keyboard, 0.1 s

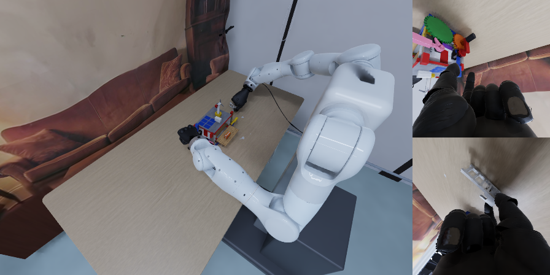R 209 817 990, 8 99 -10, 83 -1 56, 18, tips 11 -135 186, 8 -161 189, -6 -136 119, 4 -135 105, 26 -135 103. L -61 673 609, 28 75 60, -71 -25 65, 34, tips 13 132 193, 17 176 191, -2 143 106, 14 142 90, 40 133 86. Camera 843, 0 75 67, 100 0 0

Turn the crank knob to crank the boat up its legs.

R> x18 L> a5 f7 w2 i1 q1 z3
